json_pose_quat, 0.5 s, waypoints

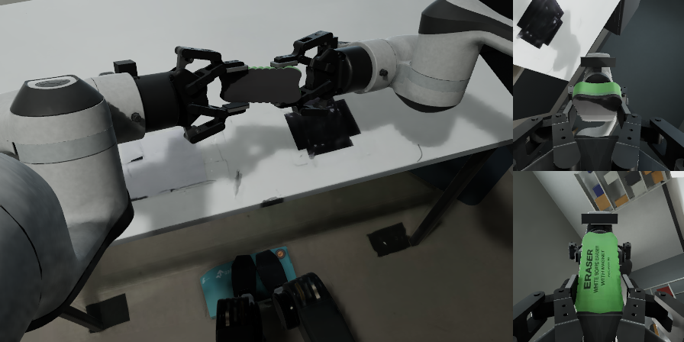R 631 -58 288, -24 94 26, -52 11 -85, 48. L 630 12 296, 24 -93 -27, 53 -11 84, 48. Camera 209 86 769, 50 -12 -86, -24 -97 0
{"right": {"position": [0.631, -0.058, 0.288], "rotation": [0.740, -0.602, 0.077, 0.290], "gripper": 0.048}, "left": {"position": [0.630, 0.012, 0.296], "rotation": [0.599, 0.741, 0.294, -0.077], "gripper": 0.048}}

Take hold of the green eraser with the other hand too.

{"right": {"position": [0.630, -0.057, 0.278], "rotation": [0.706, -0.398, 0.318, 0.491], "gripper": 0.008}, "left": {"position": [0.639, 0.010, 0.296], "rotation": [0.397, 0.704, 0.498, -0.315], "gripper": 0.009}}
